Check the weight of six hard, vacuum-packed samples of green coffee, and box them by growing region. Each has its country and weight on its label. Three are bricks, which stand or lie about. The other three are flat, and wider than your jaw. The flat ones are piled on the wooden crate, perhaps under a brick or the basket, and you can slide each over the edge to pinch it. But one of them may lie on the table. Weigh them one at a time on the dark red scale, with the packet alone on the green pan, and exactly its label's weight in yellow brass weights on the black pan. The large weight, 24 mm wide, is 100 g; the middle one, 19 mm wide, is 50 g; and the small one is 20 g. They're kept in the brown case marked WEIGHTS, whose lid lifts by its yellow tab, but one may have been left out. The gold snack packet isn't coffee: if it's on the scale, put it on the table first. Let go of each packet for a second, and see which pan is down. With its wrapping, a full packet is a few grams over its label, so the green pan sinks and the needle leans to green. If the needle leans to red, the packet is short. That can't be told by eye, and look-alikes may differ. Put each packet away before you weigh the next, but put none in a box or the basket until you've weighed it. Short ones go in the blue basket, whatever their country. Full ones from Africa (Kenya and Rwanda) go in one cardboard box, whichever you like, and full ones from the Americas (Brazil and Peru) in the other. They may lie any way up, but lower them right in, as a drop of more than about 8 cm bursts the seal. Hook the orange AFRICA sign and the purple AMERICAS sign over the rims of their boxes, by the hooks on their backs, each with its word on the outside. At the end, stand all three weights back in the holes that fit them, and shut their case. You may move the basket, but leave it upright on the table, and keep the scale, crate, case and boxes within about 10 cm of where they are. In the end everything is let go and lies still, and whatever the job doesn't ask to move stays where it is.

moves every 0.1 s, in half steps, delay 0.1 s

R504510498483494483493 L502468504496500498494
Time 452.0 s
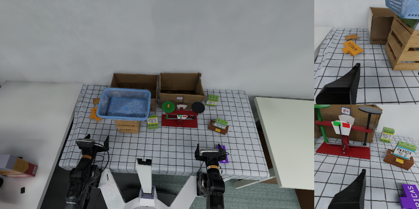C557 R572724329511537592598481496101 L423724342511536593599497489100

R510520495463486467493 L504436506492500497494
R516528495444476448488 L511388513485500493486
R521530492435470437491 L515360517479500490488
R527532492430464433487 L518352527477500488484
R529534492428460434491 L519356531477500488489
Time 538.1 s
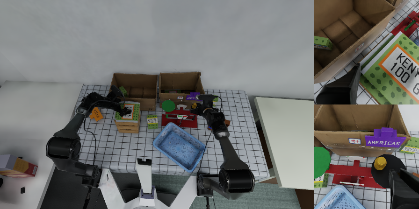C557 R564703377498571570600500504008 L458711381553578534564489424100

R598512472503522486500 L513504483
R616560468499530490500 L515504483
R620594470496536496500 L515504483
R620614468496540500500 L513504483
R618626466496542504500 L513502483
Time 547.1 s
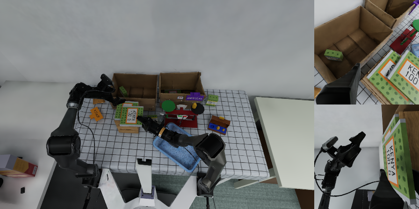C557 R477711361415505553504600497041 L451695390562568539563486424100

R500508500500500496460
R500508500500500496475
R500504500500500496493
R500504500500500498493
R500504500500500498493
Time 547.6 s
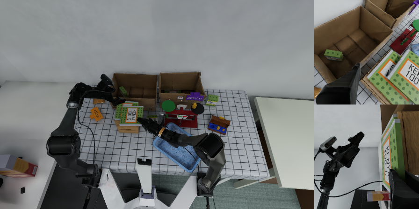C557 R477712361415506553505600497009 L451695390562568539563486424100

R508480499
R516458499502502498493
R548448500504512498493
R577444504510520501493
R612452515512534505493
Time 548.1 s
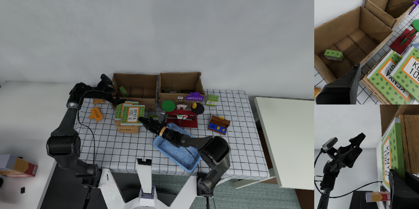C557 R482707360418509556509600497009 L451695390562568539563486424100

R635462529513544509493
R653468534505552512493
R661466535499556516493
R647470528499552512493
R631482525500548506493
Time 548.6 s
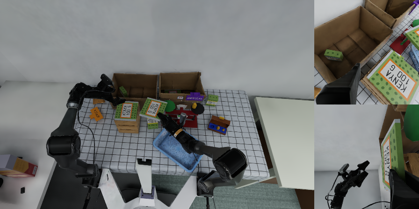C557 R511703366442506581504600495009 L451695390562568539563486424100

R591502515500534500493
R563518509500522498493
R534526503502510500493
R516528501504506502493
R506516502506502503493
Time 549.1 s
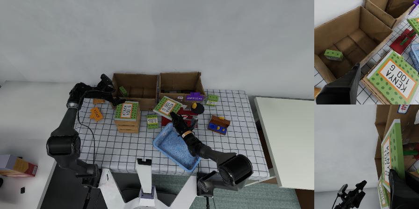C557 R523708368455510589504600491009 L451695390562568539563486424100

R504504500506502503493
R504502498504500502540
R504500498502500502540
R504502498502500502533
R504502498500500502513
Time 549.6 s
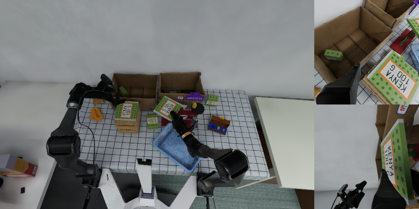C557 R523709369455507589503600494048 L451695390562568539563486424100

R504502498
hold
hold
hold
R500506500
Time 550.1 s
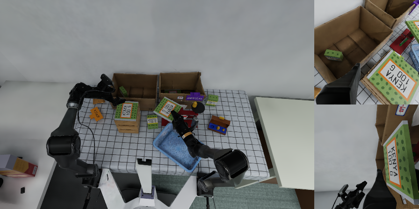C557 R524709368455507589503600493051 L451695390562568539563486424100

R500514500
R500512500
R500508500
hold
hold
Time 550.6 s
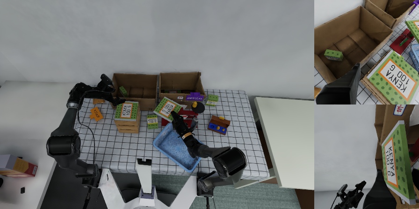C557 R524710368455507589503600494051 L451695390562568539563486424100

hold
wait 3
R514500471 L531506491491480491493
R525500442 L563510483482460479493
R530498431 L594516468473438464485
R529492437 L605516461470424452489
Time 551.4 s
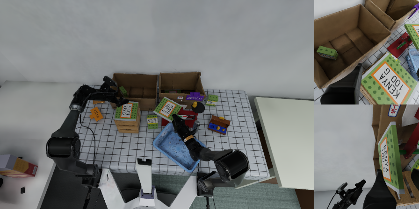C557 R527712361455509589504600492051 L460697387561567542572474436088

R519490462 L605512457469422440485
R509490483 L597508458469422434490
R504490496 L585500457470426428486
R502490498 L579492455472430424490
R500492498 L574498448471434420484
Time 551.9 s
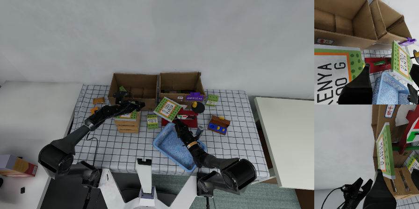C557 R529712357455508589503600492051 L482701376562553559572431486065

R500494498 L571504442471438420489
R502494500 L566522442480446425485
R502494500 L558536445489452435489
L557542459505462441493
L558536471520470448500
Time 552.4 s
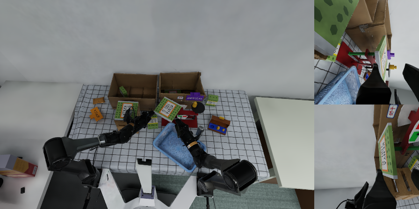C557 R529710357455507589503600494051 L498709363558534574530406519044

L555518483528482452500
L551504486530492455500
L531492489524498470500
L515488491515500485500
L505486494509502493500
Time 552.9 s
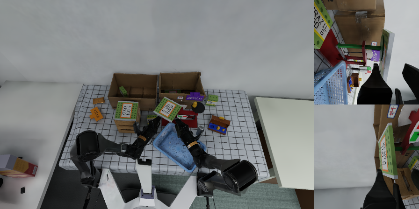C557 R529710357455507589503600494051 L506713361555510583505400508043

L504488496508502497500
L504490496506502498500
L504490496506502500500
L504492496
L502494496
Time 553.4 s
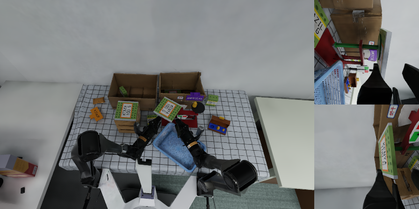C557 R529711357455507589503600494051 L507712361555507583504400506043

hold
hold
hold
hold
L514502523
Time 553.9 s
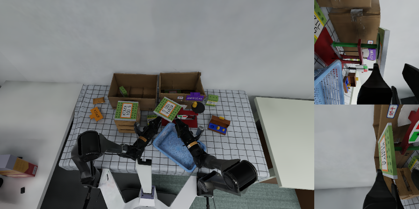C557 R529711357455507589503600494051 L507712361556506583504400505043

L530502548
L537504557
L537506555
L523508534
L511506517
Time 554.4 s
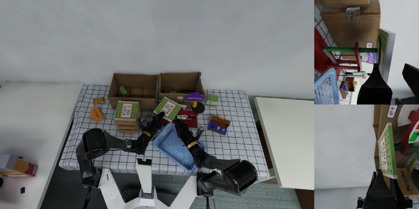C557 R529711357455507589503600494051 L512711370556505583504400504043

L505506508498500500460
L502506506498500500460
L502504506498500498472
L500500506498500498492
L502502504496500498492
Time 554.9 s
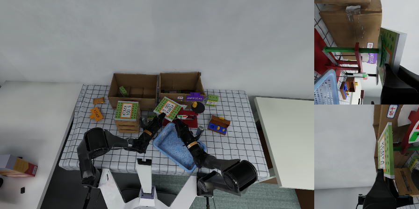C557 R529711357455507589503600494051 L513712370556505583504400504009

L502502502498500500493
L500474506
L497446510
L495418535496498504493
L491400559495496506493
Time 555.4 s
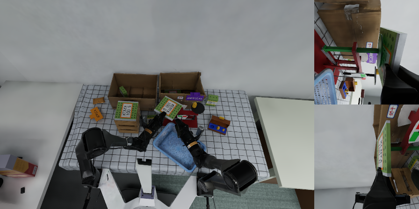C557 R529711357455507589503600494051 L514707372557508582506400506009

L473408586489494511493
L456420600483494511493
L431442612477500516493
L415456617474506520493
L407462616480518528493
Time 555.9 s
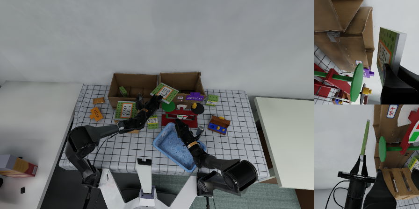C557 R529711357455507589503600494051 L504696394553527581516404521009

L407462612489528533493
L396466601492532527493
L389476591493536517493
L399496568488536503493
L414508551488536495493
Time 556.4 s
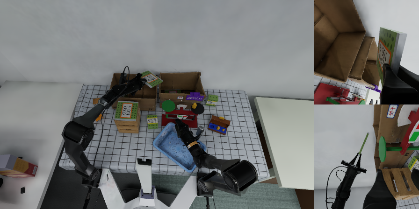C557 R529711357455507589503600494051 L480692417561544567536410526009

L439534533490540497493
L460554521492546501493
L481584516492546505493
L493606515491544509493
L509614511491536511493
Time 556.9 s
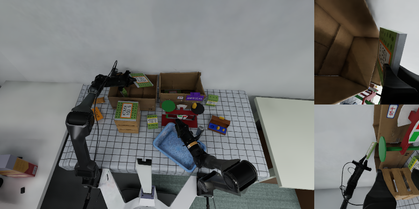C557 R529711357455507589503600494051 L469709425574551544545414524009

L521614508489528513493
L525608506491522513493
L526600504493520511493
L524576498497514506493
L520556496498510502493
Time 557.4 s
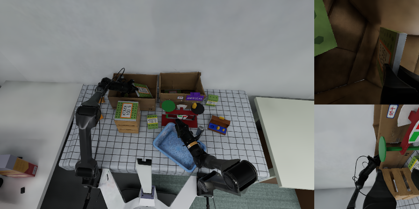C557 R529711357455507589503600494051 L471736427573562528557422525009

L516522497502506500493
L512498501
L510492501
L512492501
L512492501
L512492501
L510492501
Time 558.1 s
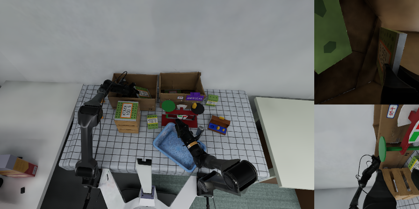C557 R529711357455507589503600494051 L472739426574563526558422523009

L508492501
L504492502
L500492502
L498494502
L498494502
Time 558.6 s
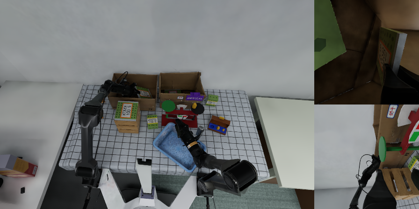C557 R529711357455507589503600494051 L473739426574562525558422522009

L498496502
L498496502
L498496500
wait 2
L500498500500500500540
L500498500500500500540
L500498500500500500531
L500500500500500500511
